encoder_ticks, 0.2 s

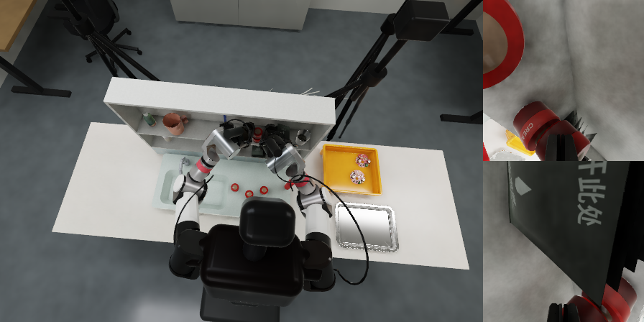R joints -76 -26 19 -103 -24 89 53, 538 -34 397, 72 23 -65, -69 18 -70, 0. L joints -77 34 -16 -94 46 85 -26, 536 36 392, 62 -28 -73, 73 -15 67, 0. Camera 66 49 1331, 32 2 -95, 8 -100 1
1182,1747,2268,874,1779,3063,2656,0,1175,2431,1868,982,2567,3021,1758,0

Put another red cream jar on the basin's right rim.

1173,1749,2264,873,1771,3066,2653,0,1166,2428,1872,981,2575,3025,1757,0
